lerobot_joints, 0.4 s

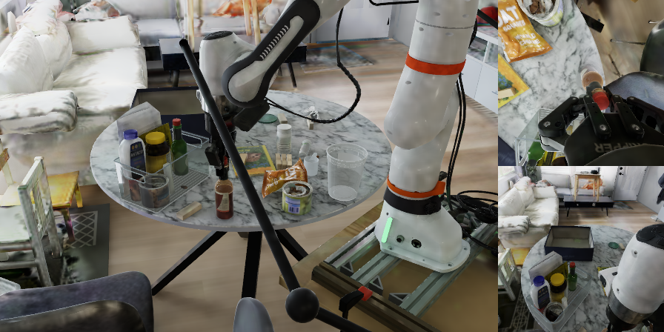R joints 8 -3 25 -143 1 142 7, 388 251 146, 0 0 -100, -40 92 0, 27. Camera -421 947 751, 62 -61 -49, -70 -71 -1
{"j1.pos": 8.3, "j2.pos": -3.4, "j3.pos": 24.6, "j4.pos": -143.5, "j5.pos": 1.4, "j6.pos": 141.8, "j7.pos": 7.2, "grip.pos": 31}

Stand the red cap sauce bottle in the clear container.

{"j1.pos": 7.9, "j2.pos": -3.8, "j3.pos": 24.7, "j4.pos": -143.7, "j5.pos": 1.5, "j6.pos": 141.7, "j7.pos": 6.9, "grip.pos": 14}
